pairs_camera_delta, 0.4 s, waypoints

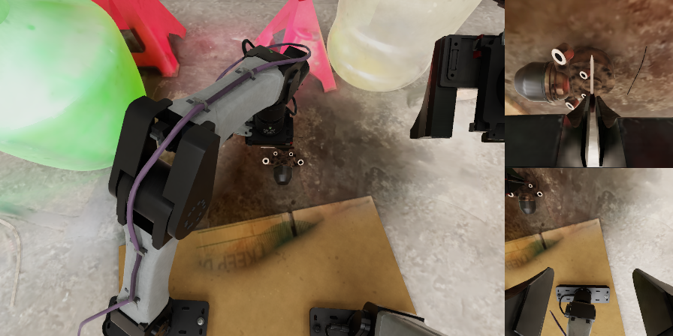R 256 -48 343, 3 -8 100, 100 6 -2, 87. L 73 -52 643, 3 40 92, 4 -92 40, 6. Camera 629, -2 -39 -92

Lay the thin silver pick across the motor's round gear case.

R: position x=+0 y=+0 z=+0 | L: position x=-1 y=+4 z=+12 rotation rx=+0.1 ry=-0.2 rz=-0.3 grip=-6
